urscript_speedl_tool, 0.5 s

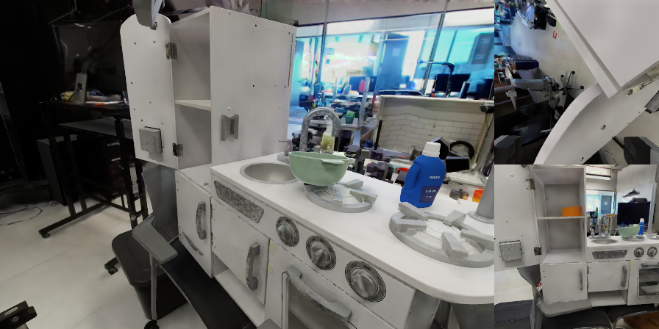R -279 -189 839, -16 62 77, -9 77 -63, 76. Camera 484, 1 32 95, 100 -3 0

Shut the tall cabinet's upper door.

speedl(in_tool([0.001, 0.011, 0.047, -0.03, 0.00, -0.02]), a=5)
rq_move(0)
